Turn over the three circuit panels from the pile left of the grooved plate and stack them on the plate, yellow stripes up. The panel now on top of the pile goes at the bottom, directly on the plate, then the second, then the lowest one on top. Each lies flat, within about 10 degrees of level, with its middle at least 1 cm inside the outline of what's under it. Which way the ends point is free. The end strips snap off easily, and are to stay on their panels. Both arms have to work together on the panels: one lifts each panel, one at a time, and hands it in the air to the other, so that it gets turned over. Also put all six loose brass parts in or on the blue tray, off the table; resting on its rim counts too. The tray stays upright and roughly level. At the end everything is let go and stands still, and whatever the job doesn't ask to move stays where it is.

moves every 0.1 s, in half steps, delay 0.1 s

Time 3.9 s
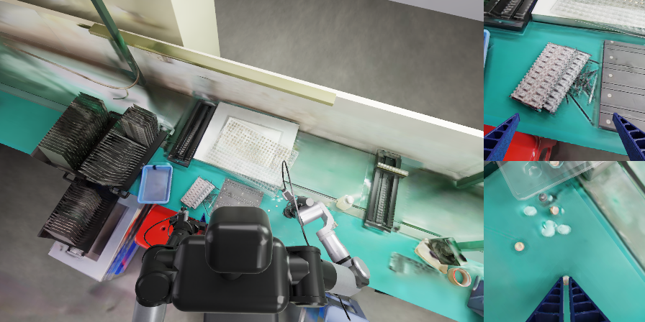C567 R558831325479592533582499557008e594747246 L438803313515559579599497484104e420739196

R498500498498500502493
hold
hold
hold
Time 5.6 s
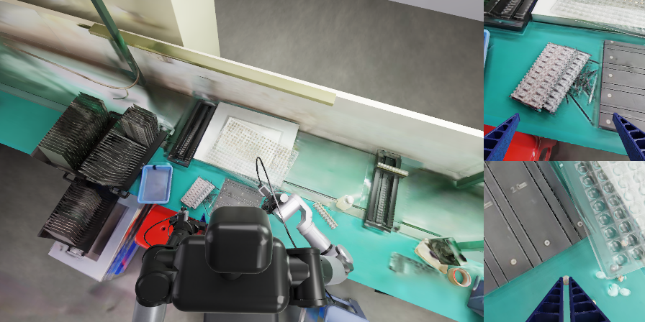C567 R527820329472590533575499566008e583755256 L438803313515559579599497484104e420739196

R428494507502492502493
R431494509502494502493
R428496507502494502493
R431498509502492502493
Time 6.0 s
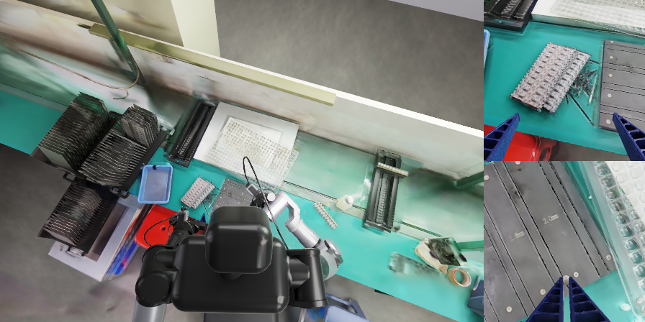C567 R514818330469589533573500569008e576759261 L438803313515559579599497484104e420739196

R429500509502492502493
R431500509502494502493
R428502507500494502493
R431506509502494502493
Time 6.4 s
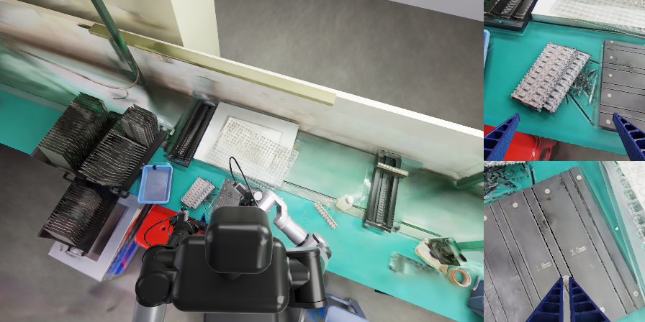C567 R497818332466588533569499573008e565762267 L438803313515559579599497484104e420739196

R431508509502494502493
R430510507502494502493
R458506506e489492527
R466512503500496502493e497490528
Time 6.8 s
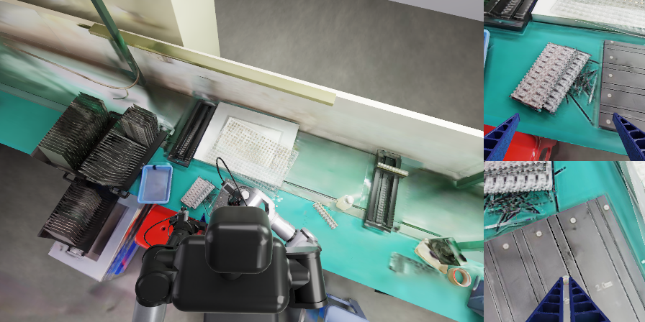C567 R484819334464587532566499575008e556763272 L438803313515559579599497484104e420739196

R464516505502494500493
R458514502
R476508502500498502493
R484512502e504490520
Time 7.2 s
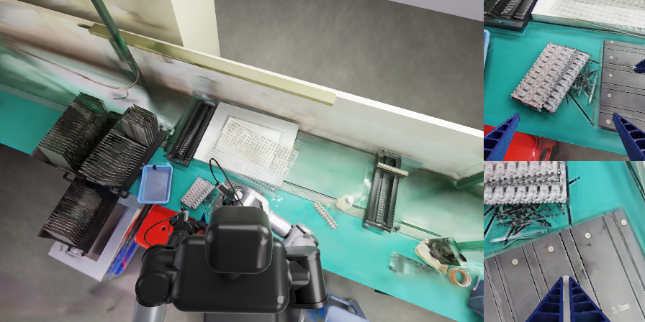C567 R477822335462587532564499577008e553761276 L438803313515559579599497484104e420739196

R486516501e506490524
R488516501502496500493
R490514501
R492512499
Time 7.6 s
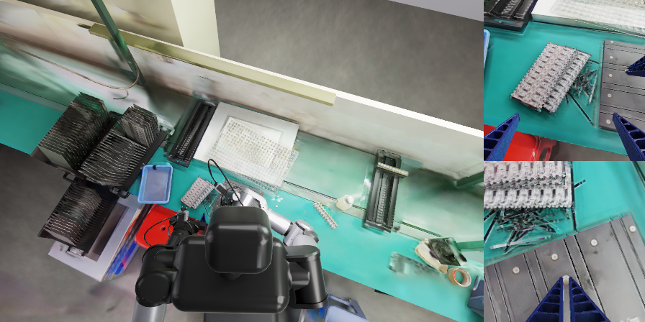C567 R475825335462587532563499578008e554760279 L438803313515559579599497484104e420739196

R490508499
R490508501e502490520
R490508501e504488524
R494508503
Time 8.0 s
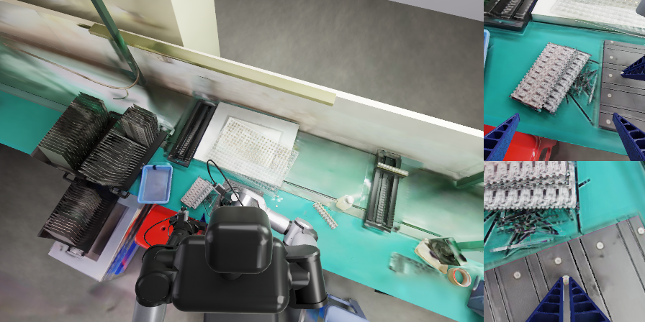C567 R473827335461587532563500578008e553759281 L438803313515559579599497484104e420739196

R496504498
R496502498
R496500498
R496500498
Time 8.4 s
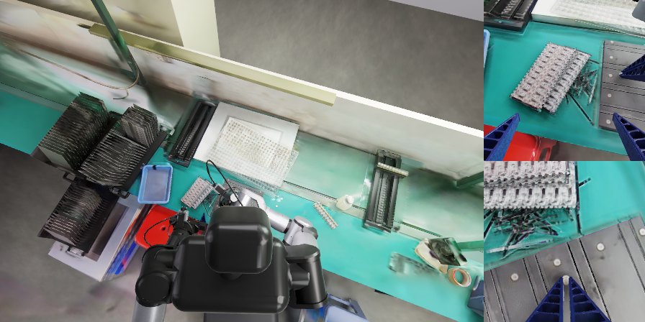C567 R473828335461587532563499578008e553759282 L438803313515559579599497484104e420739196

R496498498
R496498498
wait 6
R500500500500498500516 L500500500500500500460
R500500500500498500516 L500500500500500500460
R502502500500500500512 L500500500500500500460
L500500500500500500460
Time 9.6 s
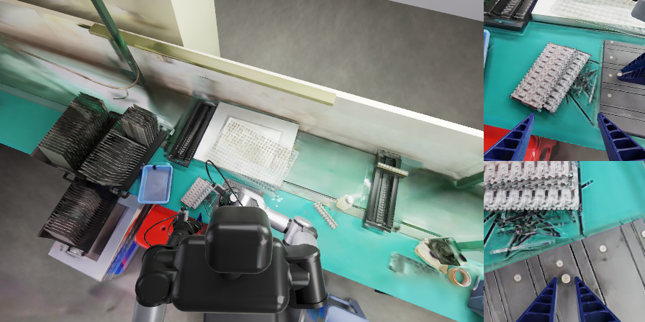C567 R472828335461587531562499578021e553759282 L438803313515559579599497484064e420739196

L500500500500500500465
L500500500500500500481
L500500500500500500495
hold
